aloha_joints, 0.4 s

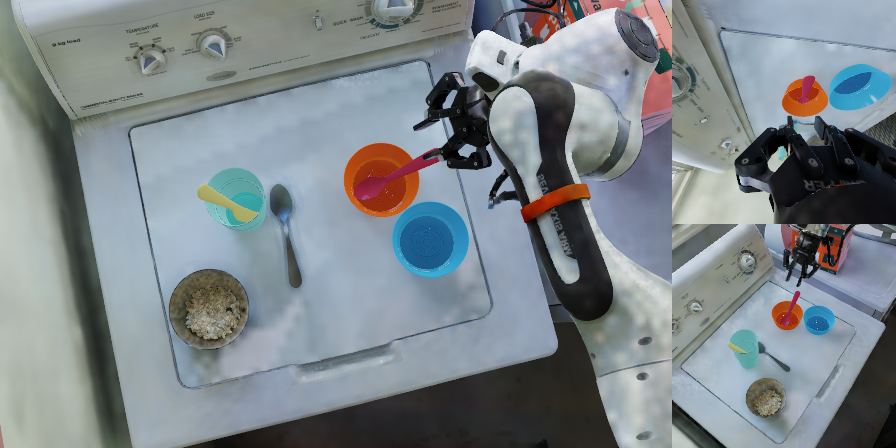R joints -29 38 24 -68 19 99 -109, 717 -26 147, 1 55 -83, -99 -8 -7, 41. Camera 485 161 1155, 14 -3 -99, -22 -98 0
[-0.506, 0.665, 0.420, -1.183, 0.330, 1.722, -1.898, 0.47]

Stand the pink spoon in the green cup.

[-0.467, 0.756, 0.373, -1.060, 0.213, 1.633, -1.927, 0.46]
